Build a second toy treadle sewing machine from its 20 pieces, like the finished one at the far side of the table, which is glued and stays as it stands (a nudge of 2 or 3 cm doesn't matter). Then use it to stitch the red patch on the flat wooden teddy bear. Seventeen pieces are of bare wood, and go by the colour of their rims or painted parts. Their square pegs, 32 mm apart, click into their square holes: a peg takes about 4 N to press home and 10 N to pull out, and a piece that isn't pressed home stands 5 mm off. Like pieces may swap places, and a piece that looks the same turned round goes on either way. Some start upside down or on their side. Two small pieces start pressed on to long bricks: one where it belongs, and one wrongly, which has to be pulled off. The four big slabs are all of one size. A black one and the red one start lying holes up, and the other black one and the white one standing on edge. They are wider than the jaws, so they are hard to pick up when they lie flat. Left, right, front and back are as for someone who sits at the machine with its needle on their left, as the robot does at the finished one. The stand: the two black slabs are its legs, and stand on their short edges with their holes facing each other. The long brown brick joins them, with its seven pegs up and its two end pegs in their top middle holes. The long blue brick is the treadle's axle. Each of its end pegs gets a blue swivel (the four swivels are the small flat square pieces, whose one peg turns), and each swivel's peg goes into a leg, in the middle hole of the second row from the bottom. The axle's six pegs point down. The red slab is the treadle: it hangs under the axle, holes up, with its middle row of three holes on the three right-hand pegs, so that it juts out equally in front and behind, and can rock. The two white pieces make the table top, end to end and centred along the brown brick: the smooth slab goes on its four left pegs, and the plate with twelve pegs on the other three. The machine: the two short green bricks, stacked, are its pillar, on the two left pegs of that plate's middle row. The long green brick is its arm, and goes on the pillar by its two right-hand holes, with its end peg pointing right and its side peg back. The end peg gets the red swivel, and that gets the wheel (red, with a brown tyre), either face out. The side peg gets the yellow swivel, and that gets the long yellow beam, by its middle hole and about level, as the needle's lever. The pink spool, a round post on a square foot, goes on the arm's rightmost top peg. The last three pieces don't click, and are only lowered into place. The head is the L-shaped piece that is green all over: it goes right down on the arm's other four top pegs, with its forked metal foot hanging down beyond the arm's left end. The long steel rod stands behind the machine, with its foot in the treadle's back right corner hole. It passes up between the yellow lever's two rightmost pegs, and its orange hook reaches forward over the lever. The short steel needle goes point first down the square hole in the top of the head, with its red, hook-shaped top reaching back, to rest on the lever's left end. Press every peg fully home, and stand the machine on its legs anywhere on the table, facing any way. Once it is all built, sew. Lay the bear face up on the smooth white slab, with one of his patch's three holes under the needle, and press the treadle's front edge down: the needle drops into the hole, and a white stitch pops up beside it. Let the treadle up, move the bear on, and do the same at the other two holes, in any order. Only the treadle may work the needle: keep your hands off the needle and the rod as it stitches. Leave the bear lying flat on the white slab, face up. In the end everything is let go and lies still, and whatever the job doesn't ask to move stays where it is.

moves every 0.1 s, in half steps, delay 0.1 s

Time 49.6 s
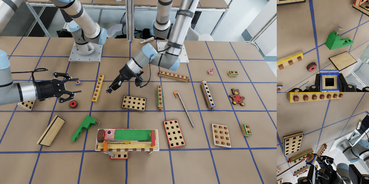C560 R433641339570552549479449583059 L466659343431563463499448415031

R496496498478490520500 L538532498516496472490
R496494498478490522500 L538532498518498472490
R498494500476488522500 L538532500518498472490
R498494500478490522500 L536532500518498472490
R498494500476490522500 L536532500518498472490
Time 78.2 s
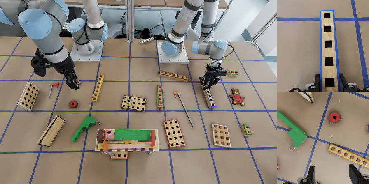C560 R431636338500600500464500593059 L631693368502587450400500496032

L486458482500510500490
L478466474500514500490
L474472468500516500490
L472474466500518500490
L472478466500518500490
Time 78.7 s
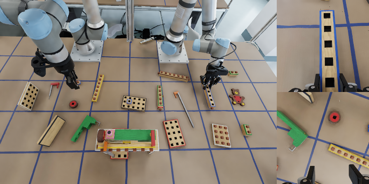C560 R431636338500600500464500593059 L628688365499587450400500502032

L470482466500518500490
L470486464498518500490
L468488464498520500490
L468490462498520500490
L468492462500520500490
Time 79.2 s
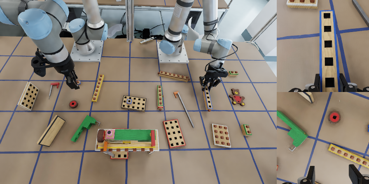C560 R431636338500600500464500593059 L624686361495587450401500510032

L468492462500520500490
L470494466500518500490
L470494466500518500490
L470496466500520500490
L468496464500520500490
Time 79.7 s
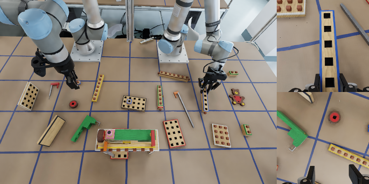C560 R431636338500600500464500593059 L620685356490587451402500520032

L468496462500520500490
L466496462498520500490
L466496462498520500490
L470496466498518500490
L470496466500520500490
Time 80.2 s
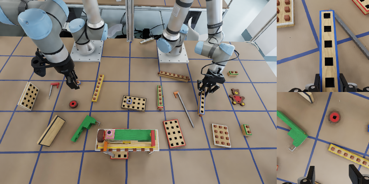C560 R431636338500600500464500593059 L615685350485587452405500530032

L470496464500520500490
L468496464500520500490
L468496462500520500490
L466496462500520500490
L466496462500520500490
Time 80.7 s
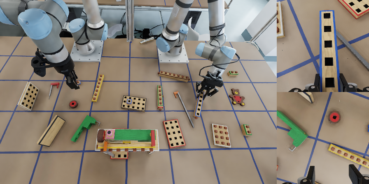C560 R431636338500600500464500593059 L610685345480587454408500539032

L470496466500518500490
L470496466500518500490
L470496466500518500490
L468494464498520500490
L468494462498520500490
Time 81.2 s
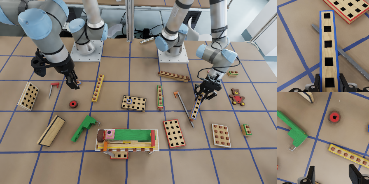C560 R431636338500600500464500593059 L605684340476587457413500549032

L466494462498520500490
L466496462500520500490
L470496466500518500490
L470496466500520500490
L470496466500520500490
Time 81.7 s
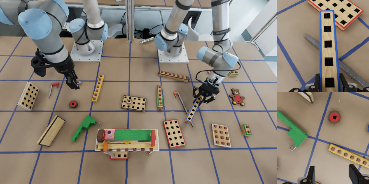C560 R431636338500600500464500593059 L600684334472587459418500557032

L468496464500520500490
L468496462500520502490
L466496462500520502490
L466496462500520502490
L470496466500518500490
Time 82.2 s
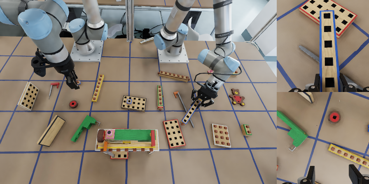C560 R431636338500600500464500593059 L595683329467587462425500566032

L470496466500518500490
L470496466500518500490
L468496464498520500490
L468496462498520500490
L466496462498520500490
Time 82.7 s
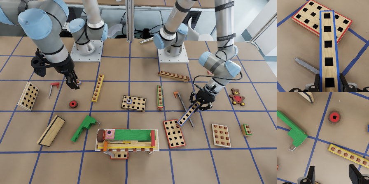C560 R431636338500600500464500593059 L591683324464587465431500572032

L466496462500520500490
L470496466500518500490
L470496466500520500490
L470496466500520500490
L468494464500520500490
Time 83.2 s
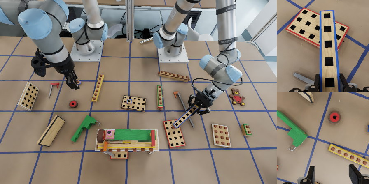C560 R431636338500600500464500593059 L586683319461587469438500579032

L466494464500520500490
L466494462500520502490
L466496462500520502490
L470496466500518502490
L470496466500518500490
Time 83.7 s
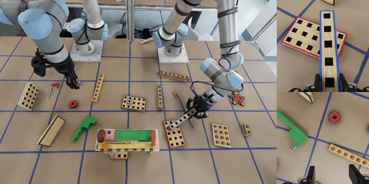C560 R431636338500600500464500593059 L581682313457587474447500585032

L470496466500518500490
L468496464500520500490
L468496464498520500490
L468496464498520500490
L466496464498520500490
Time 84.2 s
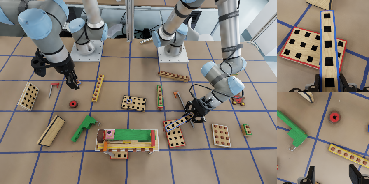C560 R431636338500600500464500593059 L576682308455587478456500590032

L470496466500518500490
L470496466500518500490
L470498466500520500490
L468498464500520500490
L468498464500520500490
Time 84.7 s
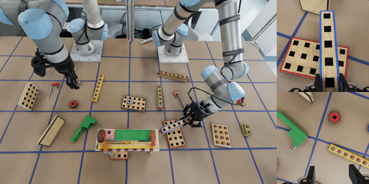C560 R431636338500600500464500593059 L571681303453587482465500594032

L468498466500520500490
L470500468500518500490
L474500470500516500490
L478500474500514500490
L482504478500512500490
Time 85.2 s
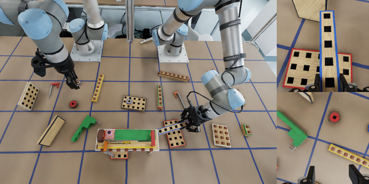C560 R431636338500600500464500593059 L567681298452587487474500597032

L484508482500510500490
L486512484500508500490
L488514486500506500490
L490516488500506500490
L492514488
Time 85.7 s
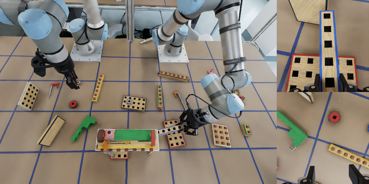C560 R431636338500600500464500593059 L565683296451587489478500598032

L492514490500506500490
L494512490
L494510492
L494510492
L494508494500504500490
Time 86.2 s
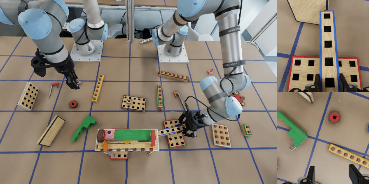C560 R431636338500600500464500593059 L564685295451587490481500598032

L496508494
L496506494
L494506494
L494506494
L494506494500502502490
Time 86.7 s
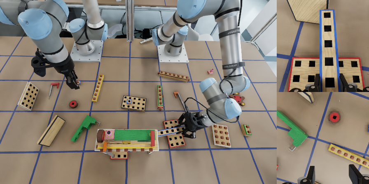C560 R431636338500600500464500593059 L563686294451587491482500598032

L494506494
L494504494
L494504496500504500490
L494504496
L494504496
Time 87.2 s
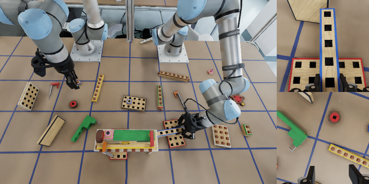C560 R431636338500600500464500593059 L563687293451586491483500599032

L496506496
L496504496
L498502498
hold
hold
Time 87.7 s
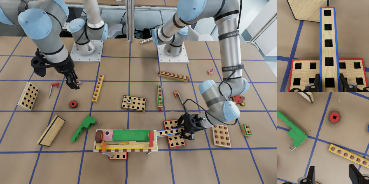C560 R431636338500600500464500593059 L562688293451587492484500599032

hold
L498502498
L498504500500500496490
L496506500500500494490
L496506500500500492490
L498506500500500494490
L498506500
L498506500
L498506500
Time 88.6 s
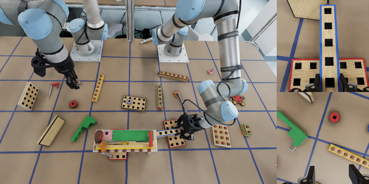C560 R431636338500600500464500593059 L562689293454588492484501599032

L498508502
L500508502
L500508502
L500508502
L500500500
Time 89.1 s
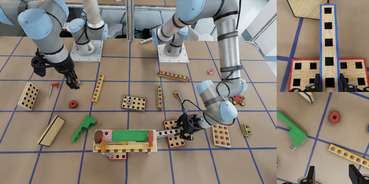C560 R431636338500600500464500593059 L562689292454588492484501599032

hold
L500498500
hold
L500496502
L500492504
L500492504
L500492504
L500492502
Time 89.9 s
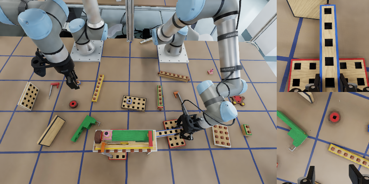C560 R431636338500600500464500593059 L562689293454588492484500599032

L502494502
L502496500
hold
hold
hold
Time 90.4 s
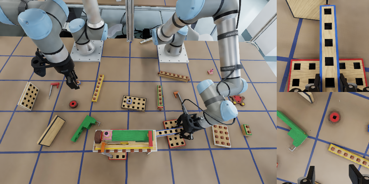C560 R431636338500600500464500593059 L562688293454588492484500599032

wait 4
L500502498500500494490
L502504498500500488490
L502504498500500488490
L500502500500500490490
L500502500500500494490
L498502500
L498504500
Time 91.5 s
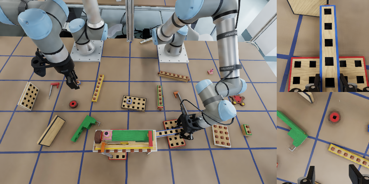C560 R431636338500600500464500593059 L562689293458590492484501599032

L498504500
L498506500
L498508500
L498508502
L498510502
L498510502
L498512502
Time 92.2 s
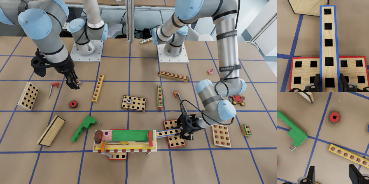C560 R431636338500600500464500593059 L562689292458590492484502599032

L498512502
L498512502
L498510502
L498510504
L500500500
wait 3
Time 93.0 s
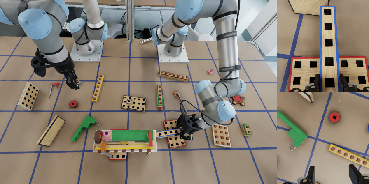C560 R431636338500600500464500593059 L562690292458590492484502599032

hold
L498498502
L498496504
L496496504
L496496504
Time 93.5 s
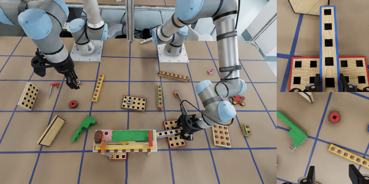C560 R431636338500600500464500593059 L562690292458591492484501599032

L498496502
L498496502
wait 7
L500502500
L500502498498500502490
L500504500
L500506500
L502506500
L502506500
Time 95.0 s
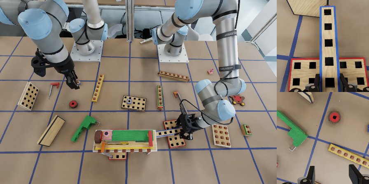C560 R431636338500600500464500593059 L562689293458590491484502599032

L502508500
L502508500
L502510500
L500512500
L500510500
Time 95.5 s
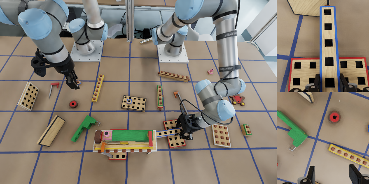C560 R431636338500600500464500593059 L562690293458590491484502599032

L500508502
L500506502
L500504502
hold
L500504500
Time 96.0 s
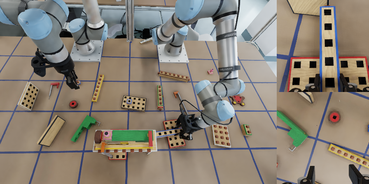C560 R431636338500600500464500593059 L562691293458590491484502599032

L500506500
L500504500
L500504500
L500506500
L502506500
L502508500
L502508500
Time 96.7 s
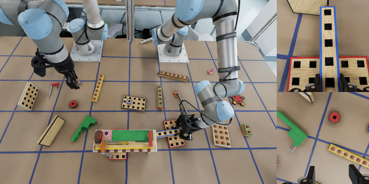C560 R431636338500600500464500593059 L562691293457590491484502599032

L502508500
L502508500
L502508502
L502508502
L502506502
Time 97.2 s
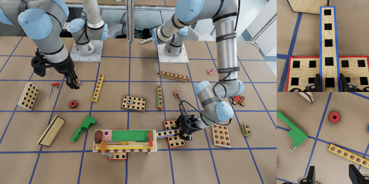C560 R431636338500600500464500593059 L562692293457590491484502599032

L500504500
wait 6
L510486504
L518468506
L516454514496512500490
L510440520490524502490
L496436522484538504490
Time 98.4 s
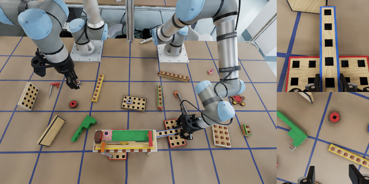C560 R431636338500600500464500593059 L563691294457590492485502599032

L484438526480548506490
L476444530476554508490
L470448532474556508490
L466452532472558510490
L464454532470558510490
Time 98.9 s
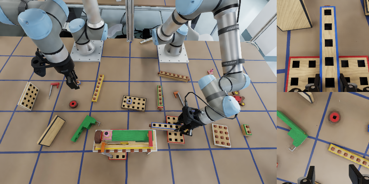C560 R431636338500600500464500593059 L560682298452587494512513598032

L464454532470560510490
L462456534468560510490
L462456534468558510490
L460456534468558512490
L460458534466558512490
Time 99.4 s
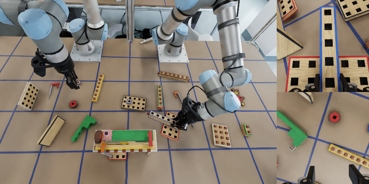C560 R431636338500600500464500593059 L555677303446584497540529587032

L458458534466558512490
L458458534466556512490
L458458534464556512490
L458458534464556512490
L458458534462556512490
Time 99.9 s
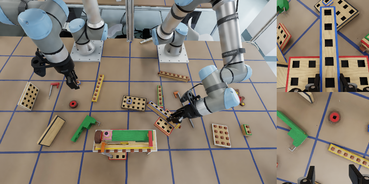C560 R431636338500600500464500593059 L550672308440580499558544568032

L458458534462554514490
L458458536462554514490
L458456536462554514490
L458456536460552514490
L458456534460552514490
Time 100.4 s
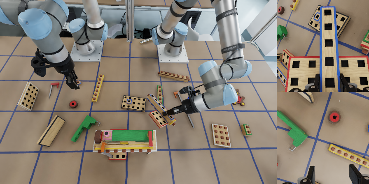C560 R431636338500600500464500593059 L543666314434575503571561536032

L458458534458552514490
L456458534458550516490
L456458536458550516490
L456458536456550516490
L458458536456550516490
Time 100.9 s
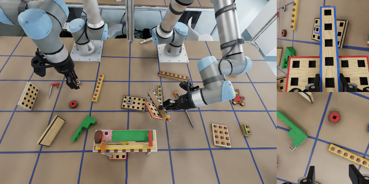C560 R431636338500600500464500593059 L537660319429570505571571503032

L458458536456548516490
L458458536456548516490
L458458536454546516490
L456456536454546518490
L456456536452546518490
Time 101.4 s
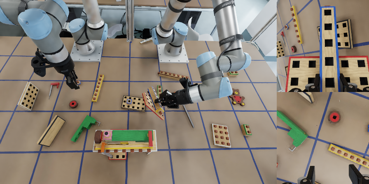C560 R431636338500600500464500593059 L531655324425566508562574473032

L456456536452546518490
L456458536452544518490
L458458536452544518490
L456458536450542518490
L456458536450542520490
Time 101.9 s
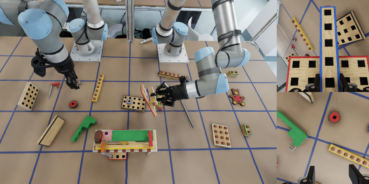C560 R431636338500600500464500593059 L525649329421560511543567440032

L458462534452538518490
L460464532454536518490
L464468528460530516490
L464472528462528514490
L464474526462528514490
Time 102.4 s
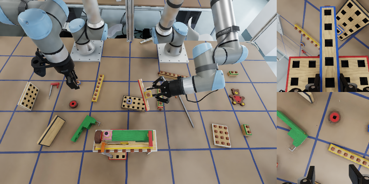C560 R431636338500600500464500593059 L519644334418555512524554419032

L466476524466526512490
L464478524464526514490
L462480524464526514490
L464482522466524514490
L460484522464524514490
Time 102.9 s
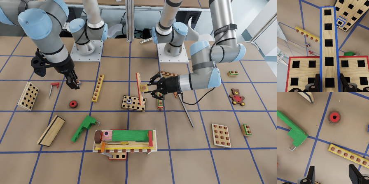C560 R431636338500600500464500593059 L514642337416552514511541409032

L458486522462524514490
L460488520464522514490
L458492518462522514490
L456496516462522514490
L460500514464522514490
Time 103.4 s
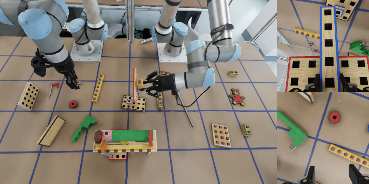C560 R431636338500600500464500593059 L508641340413548515496522403032

L458506512468518512490
L458510512472516512490
L458516510476514510490
L458516510478512508490
L464514508482510506490
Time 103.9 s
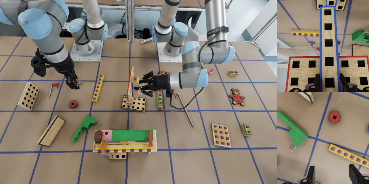C560 R431636338500600500464500593059 L502642342412545515486506401032

L470518506488508504490
L476520504492504502490
L482522504
L484522502
L486522502
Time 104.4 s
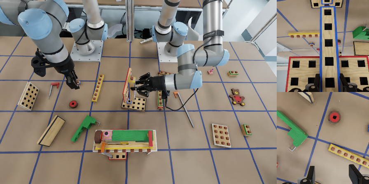C560 R431636338500600500464500593059 L498645343412544516483501401032

L488520502
L488518502
L490516502
L490516502
L490514502
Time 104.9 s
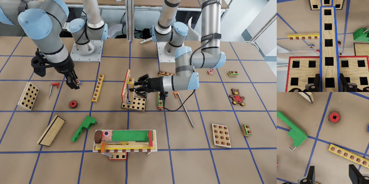C560 R431636338500600500464500593059 L496648343412544515483501401032

L492512502
L492510502
L492510502
L494508502
L494508502
